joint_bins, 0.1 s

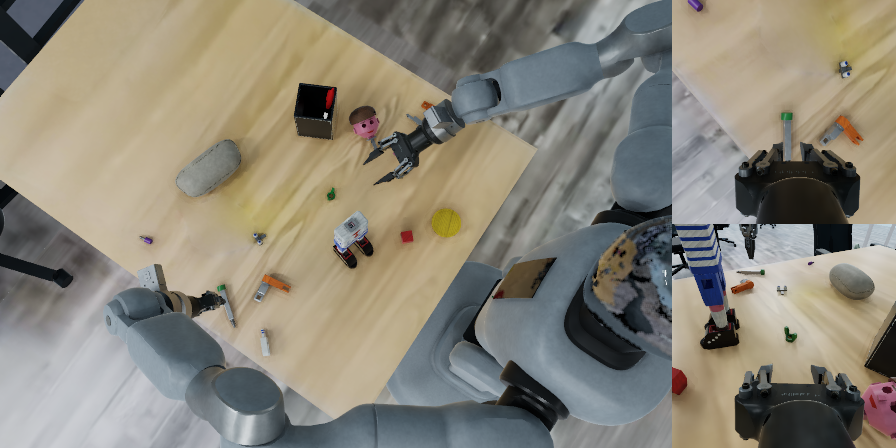R joints -22 23 -54 103 50 -5 -17, 437 -136 49, 40 70 -59, 87 -50 0, 53. L joints -31 -57 122 -52 -90 40 56, 550 314 60, -12 -28 -95, -57 -76 30, 24. Camera 251 250 1356, 14 -18 -97, -82 -57 -1

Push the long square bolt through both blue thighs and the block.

128 128 128 128 128 128 128 136 127 123 140 130 117 124 129 62
